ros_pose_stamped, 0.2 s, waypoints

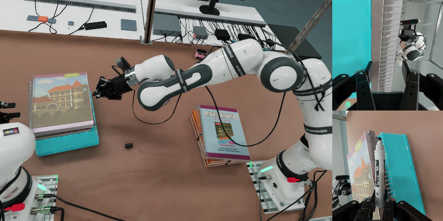R 353 282 164, 12 77 -63, -10 -62 -78, 16. L 288 581 142, 11 -99 -1, 8 0 100, 53. Camera -251 201 865, 58 -23 -78, -14 -97 18
right_pose: {position: {x: 0.3533, y: 0.2823, z: 0.1643}, orientation: {x: -0.899, y: 0.070, z: -0.031, w: 0.430}}
right_gripper: {position: 0.0164}
left_pose: {position: {x: 0.2879, y: 0.5811, z: 0.1423}, orientation: {x: 0.708, y: 0.067, z: 0.010, w: 0.703}}
left_gripper: {position: 0.0525}

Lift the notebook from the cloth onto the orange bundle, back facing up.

right_pose: {position: {x: 0.3534, y: 0.2816, z: 0.1651}, orientation: {x: -0.900, y: 0.069, z: -0.031, w: 0.430}}
right_gripper: {position: 0.0000}
left_pose: {position: {x: 0.3062, y: 0.5882, z: 0.1561}, orientation: {x: 0.705, y: 0.057, z: 0.056, w: 0.705}}
left_gripper: {position: 0.0520}
